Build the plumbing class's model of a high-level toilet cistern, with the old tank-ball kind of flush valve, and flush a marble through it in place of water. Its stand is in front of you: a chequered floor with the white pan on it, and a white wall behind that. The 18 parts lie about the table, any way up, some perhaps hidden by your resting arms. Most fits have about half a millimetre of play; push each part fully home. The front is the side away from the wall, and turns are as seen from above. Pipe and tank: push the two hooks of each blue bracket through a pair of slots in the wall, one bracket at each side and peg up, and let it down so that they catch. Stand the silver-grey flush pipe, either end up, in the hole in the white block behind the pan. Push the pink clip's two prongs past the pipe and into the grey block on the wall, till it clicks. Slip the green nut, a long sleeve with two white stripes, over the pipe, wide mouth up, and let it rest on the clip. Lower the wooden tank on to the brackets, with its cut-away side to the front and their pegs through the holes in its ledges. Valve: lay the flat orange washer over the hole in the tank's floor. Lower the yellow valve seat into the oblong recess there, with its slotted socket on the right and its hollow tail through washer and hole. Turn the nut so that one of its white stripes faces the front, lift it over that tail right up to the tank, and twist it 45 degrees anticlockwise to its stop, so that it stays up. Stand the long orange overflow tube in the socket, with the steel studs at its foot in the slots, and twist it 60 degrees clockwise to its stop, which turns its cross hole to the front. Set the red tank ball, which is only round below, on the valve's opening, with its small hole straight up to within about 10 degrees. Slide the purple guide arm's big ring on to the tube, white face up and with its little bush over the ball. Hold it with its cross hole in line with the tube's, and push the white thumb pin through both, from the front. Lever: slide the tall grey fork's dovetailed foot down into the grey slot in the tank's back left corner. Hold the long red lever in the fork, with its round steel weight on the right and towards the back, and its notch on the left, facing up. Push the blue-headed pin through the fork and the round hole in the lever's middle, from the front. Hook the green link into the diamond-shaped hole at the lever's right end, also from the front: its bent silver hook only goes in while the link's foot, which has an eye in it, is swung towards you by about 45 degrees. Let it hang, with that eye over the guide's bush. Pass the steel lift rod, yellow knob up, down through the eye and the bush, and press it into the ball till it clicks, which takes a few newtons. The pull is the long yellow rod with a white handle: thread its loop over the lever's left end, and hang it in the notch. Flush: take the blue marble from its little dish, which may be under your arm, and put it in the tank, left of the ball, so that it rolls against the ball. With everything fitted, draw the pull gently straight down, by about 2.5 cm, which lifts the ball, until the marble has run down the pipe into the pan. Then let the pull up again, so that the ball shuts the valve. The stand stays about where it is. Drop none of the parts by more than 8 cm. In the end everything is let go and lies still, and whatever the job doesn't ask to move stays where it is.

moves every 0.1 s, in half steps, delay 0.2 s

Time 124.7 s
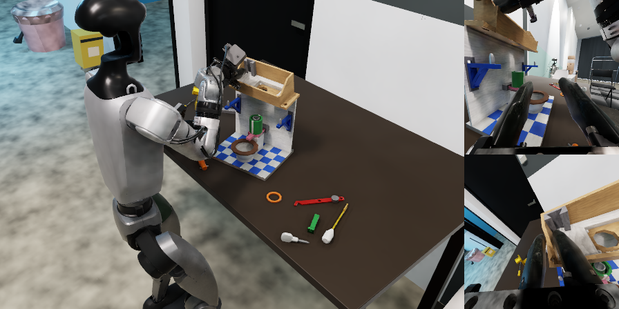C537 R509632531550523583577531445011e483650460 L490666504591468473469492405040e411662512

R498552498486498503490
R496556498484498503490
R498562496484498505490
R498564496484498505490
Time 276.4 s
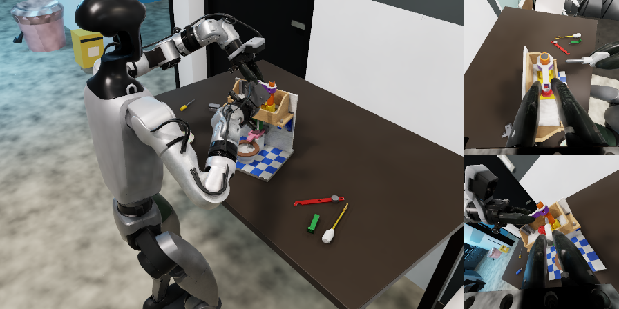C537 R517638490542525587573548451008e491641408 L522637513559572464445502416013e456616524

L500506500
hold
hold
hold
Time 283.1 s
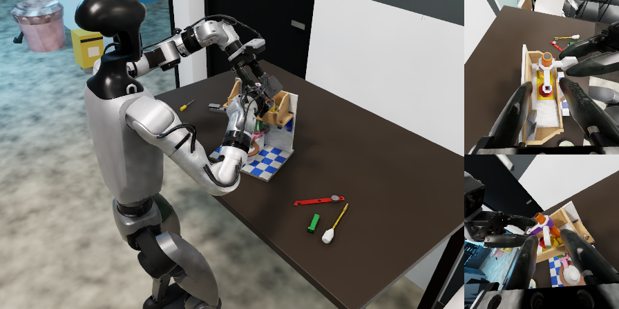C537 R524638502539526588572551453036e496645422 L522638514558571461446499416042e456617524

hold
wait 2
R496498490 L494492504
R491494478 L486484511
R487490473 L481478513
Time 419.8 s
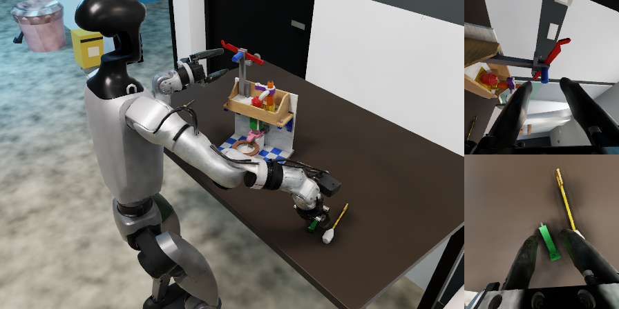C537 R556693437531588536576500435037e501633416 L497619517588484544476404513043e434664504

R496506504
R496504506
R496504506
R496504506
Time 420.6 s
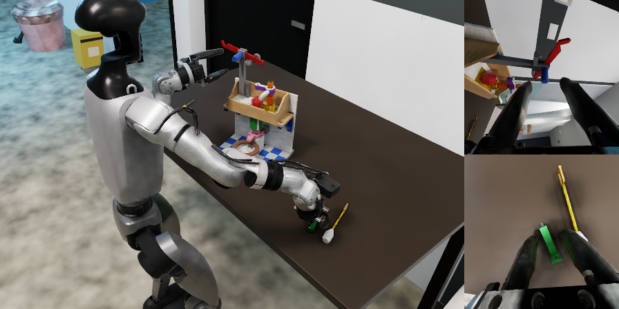C537 R555695437530588536576500435037e501633417 L497619517588484544476404513043e434664504

R500500502500500500464
R500500502500500500464
R500500500500500500479
R500500500500500500490
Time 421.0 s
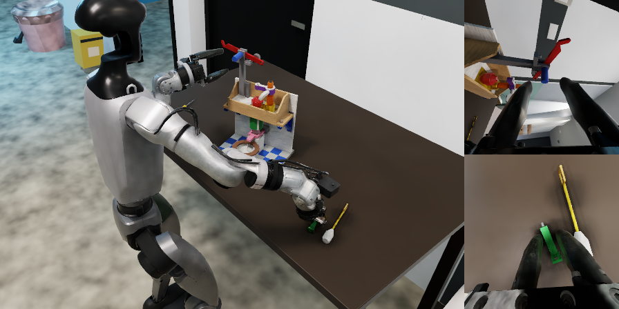C537 R555695437530588536576500435016e501633418 L497619517588484544476404513043e434664504

R500500500500500500490
R500500500500500500490
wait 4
R500488500
R500476500
R500452502
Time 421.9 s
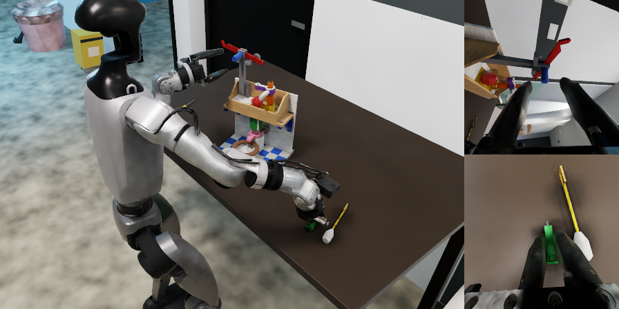C537 R555695437530589536577500436011e501633417 L497619517588484544476404513043e434664504

R500434500
R479456519502486504490
R456486542502472510490
R427506569501450512490
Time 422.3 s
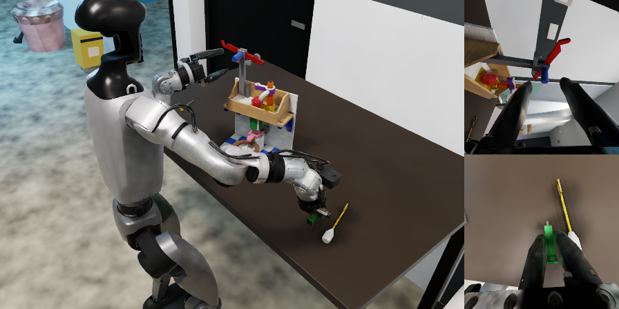C537 R555687437529589535578499437011e501629414 L497619517588484544476404513043e434664504

R409512580497436512490
R398510589498426510490
R398508591500424506490
R392500593504422500490
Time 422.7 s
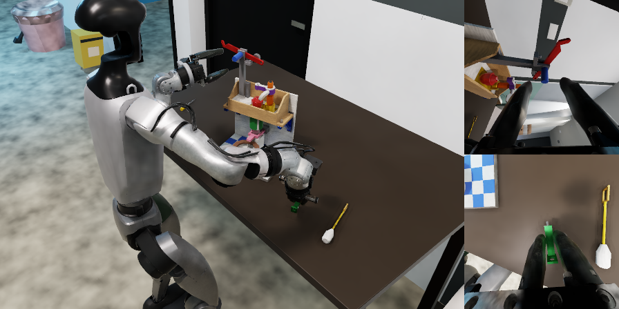C537 R542687450511590542593506463011e501628413 L497619517588484544476404513043e434664504

R388496589504422496490
R379488573506424494490
R375482562506426490490
R389478535506440490490
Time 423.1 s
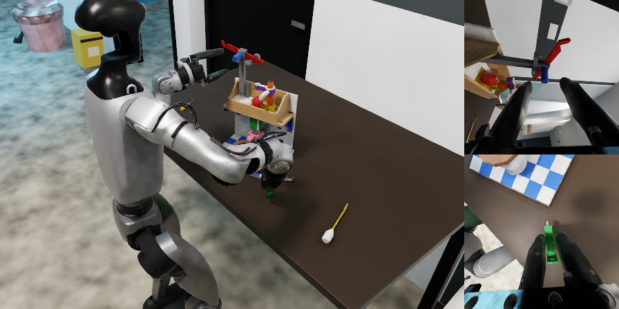C537 R523688465489590542599507510011e502628414 L497619517588484544476404513043e434664504

R412476512504456490490
R452500500502478494490
R476526501502492498490e492524496
R496524500e494524500
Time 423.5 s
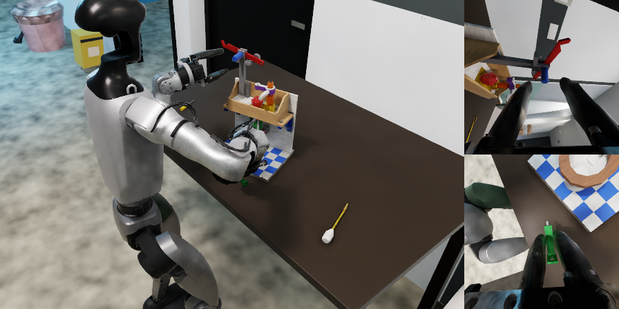C537 R506685470479590539591503541011e502626413 L497619517588484544476404513043e434664504

R504508504
R508494506
R504496504
R502496506
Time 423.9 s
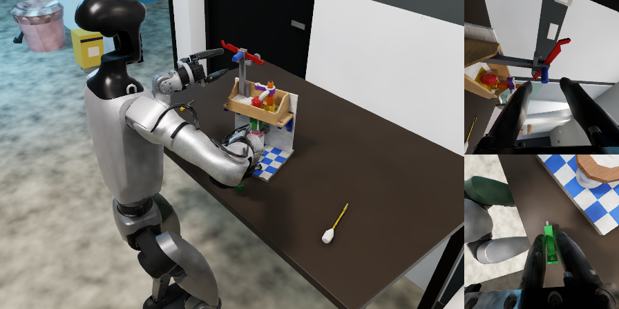C537 R503688470479590538589502545011e501629413 L497619517588484544476404513043e434664504

R502496506
R500496504
hold
hold
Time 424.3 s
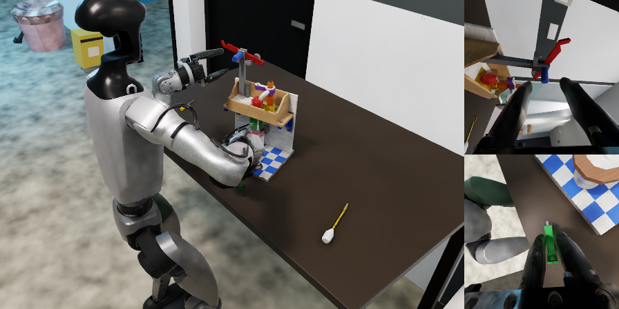C537 R504688470479590539590501544011e501629413 L497619517588484544476404513043e434664504

hold
hold
R500506500
R500512500
R502516500
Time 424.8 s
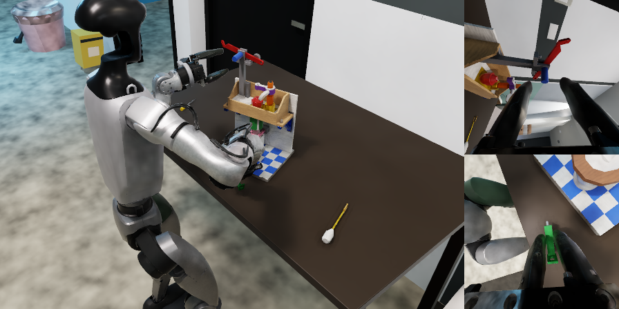C537 R503688470479590539589501545011e501629413 L497619517588484544476404513043e434664504

R502518498
R500520496
R500518496
R500516496
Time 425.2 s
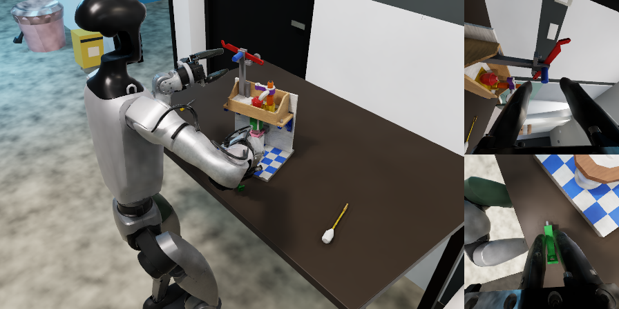C537 R503690471479589540590501545011e500631413 L497619517588484544476404513043e434664504

R502514498
R500512498
R500512498
R500512496
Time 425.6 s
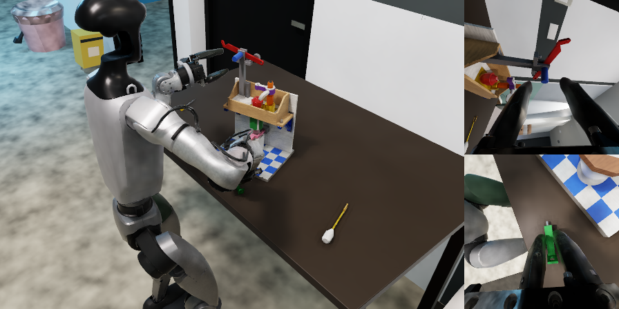C537 R503692471479589540590501545011e500632414 L497619517588484544476404513043e434664504

R500514496
R500514496
R500514498
R500510498
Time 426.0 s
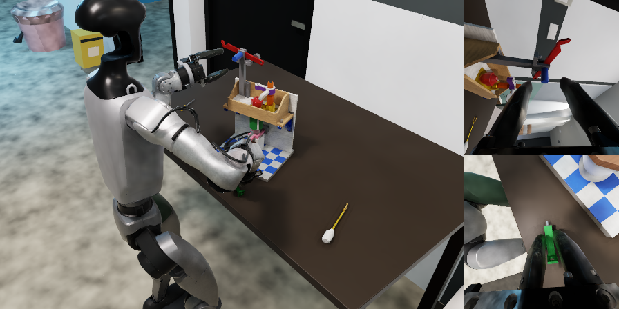C537 R503694471479589540590501544012e500633414 L497619517588484544476404513043e434664504

R500506498
R500500500500500500490
hold
hold
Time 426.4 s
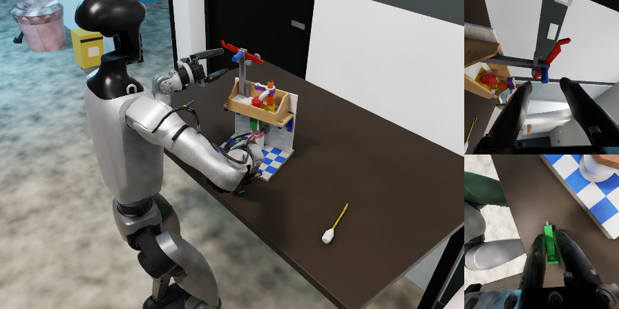C537 R504694471479589540589501545012e500633414 L497619517588484544476404513043e434664504

hold
R500500500500500500530
R500500500500500500530
R500500500500500500522
R500500500500500500505
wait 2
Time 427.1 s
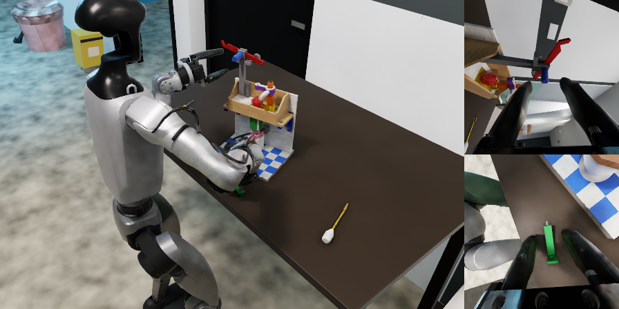C537 R504694471479589540589501545040e500633414 L497619517588484544476404513043e434664504

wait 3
R504490494
R506480490
R505468488
R505462488
R505462486
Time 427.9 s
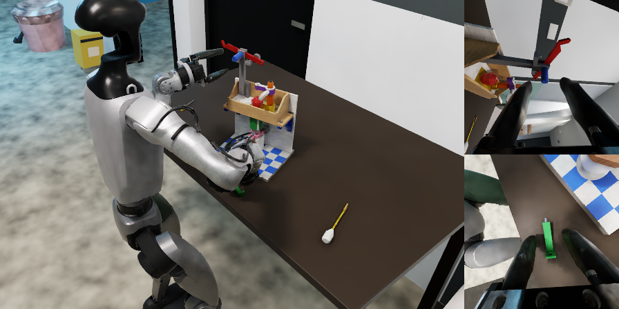C537 R505694470480590540590500545040e500632413 L497619517588484544476404513043e434664504

R505462488
R512468509508490490500
R521474531515480479500
R532470555524466461500
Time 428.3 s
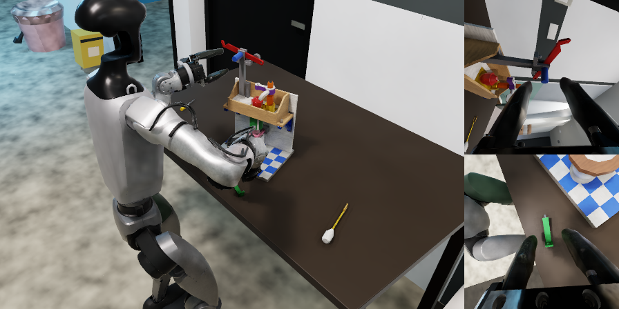C537 R506687467481589540589499545040e500627411 L497619517588484544476404513043e434664504

R539464566530456449500
R535456568531450441500
R531452567531448441500
R521450563529446441500
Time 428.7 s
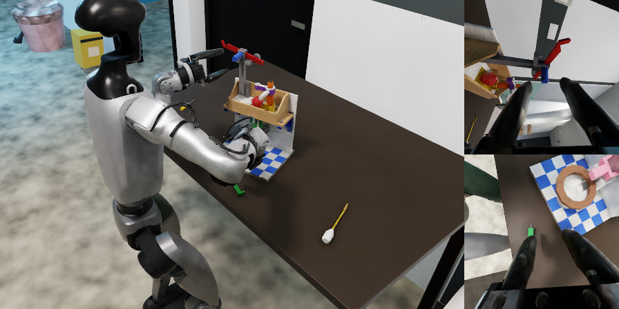C537 R511681476491586550574472561040e501626412 L497619517588484544476404513043e434664504

R513448559527444441500
R502450552525442443500
R494452546521440443500
R484460537518436445500
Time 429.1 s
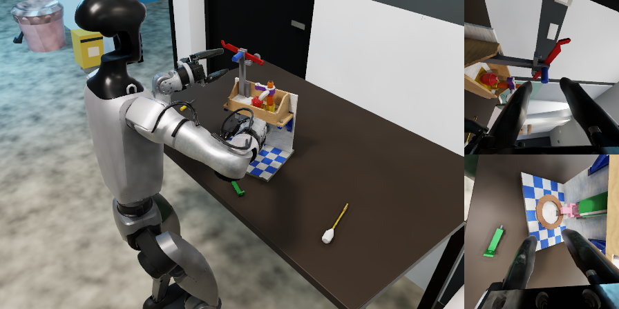C537 R515672488502577564535440571040e503625415 L497619517588484544476404513043e434664504

R477466529514434445500
R469480515510432450500
R464488508504432450500
R464502494498430454500
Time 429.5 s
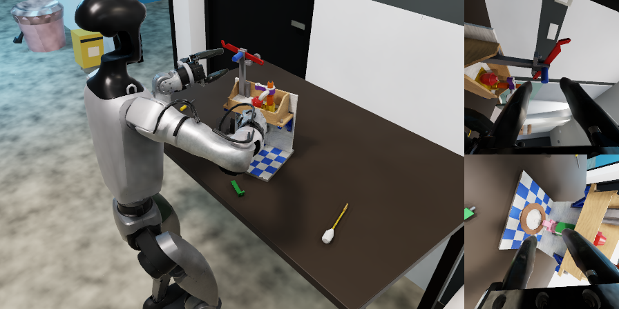C537 R513664494499569573484428568040e504623417 L497619517588484544476404513043e434664504

R465512484492428454500
R469528469482428459500
R470536459476430459500
R480546447470432461500e507500522
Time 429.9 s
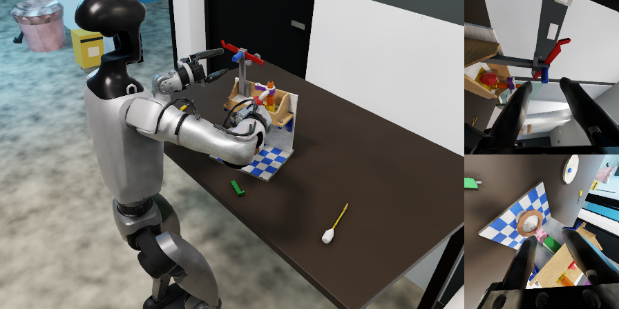C537 R507664493488571569438440551040e506621420 L497619517588484544476404513043e434664504

R483552441466432463500e507504522
R495550440464432464500
R505548440462434462500
R511550437458436462500
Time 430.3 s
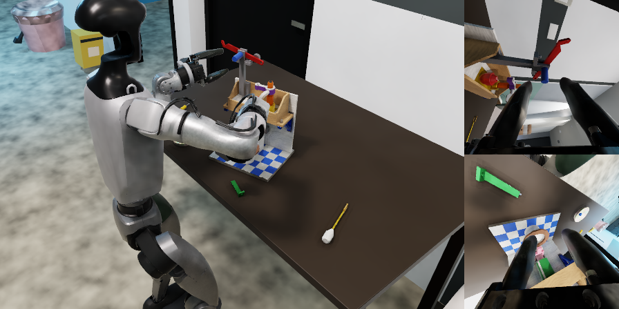C537 R502672485479585548410464525040e507620424 L497619517588484544476404513043e434664504

R515548439458436462500
R520542445462438464500
R520538451464440466500
R516530465473452473500e502460542
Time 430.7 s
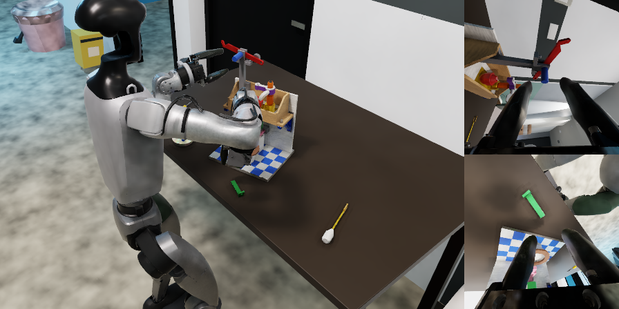C537 R503679475485597519401487491040e508618430 L497619517588484544476404513043e434664504

R511524473477462481500
R505522476483474489500
R505518482488480493500
R506510490494490494500
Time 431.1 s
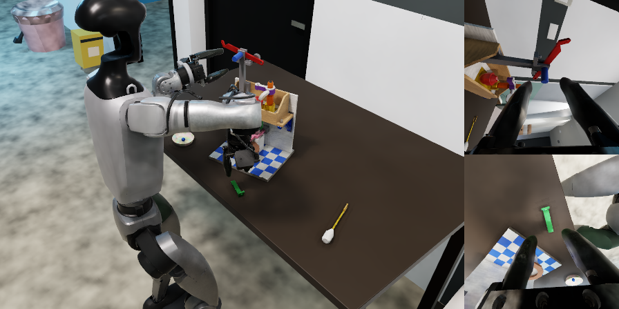C537 R506682470498600501407499464040e509612437 L497619517588484544476404513043e434664504

R504506496498496498500
R502504498
hold
hold
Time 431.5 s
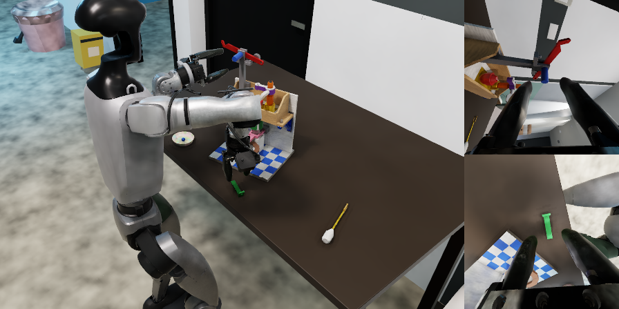C537 R506684469500600498410499457040e508610439 L497619517588484544476404513043e434664504

hold
hold
R502516502500498498496
R502532502500496496500
R502544500
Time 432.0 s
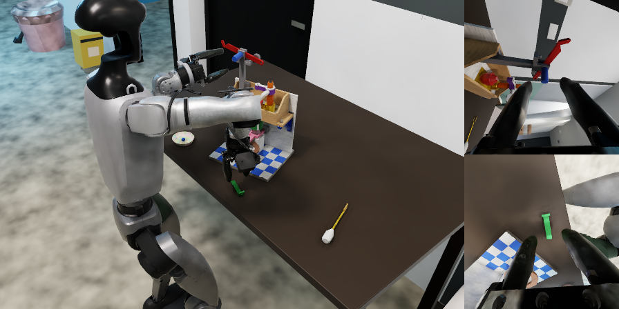C537 R505684468500600497410499457040e508611439 L497619517588484544476404513043e434664504

R502546496
R502540496
R502534496
R500524498e497500520
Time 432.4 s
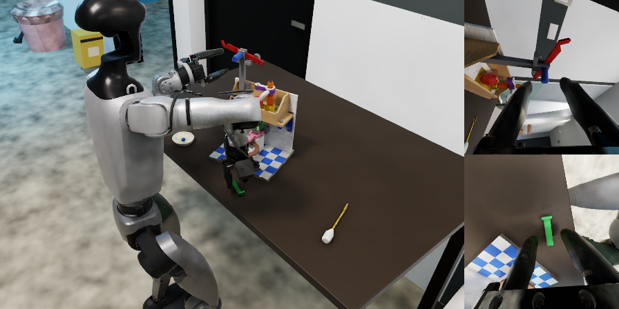C537 R505691469501600497410500455037e508613442 L497619517588484544476404513043e434664504

R500518498e497494522
R498512494
R498508492
R498504496
